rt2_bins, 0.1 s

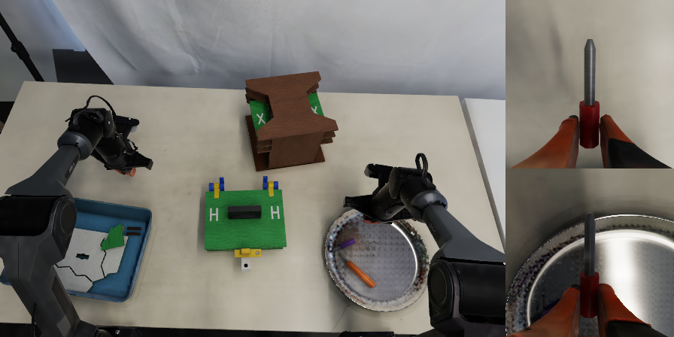R 304 -308 77, 6 0 -100, -17 -99 -1, 12. L 410 303 73, 2 -1 -100, -19 -98 1, 12. Camera 7 -12 878, 46 -1 -89, 3 -100 2

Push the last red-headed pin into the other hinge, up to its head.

0 131 131 129 127 127 143 255 127 122 129 128 128 114 255
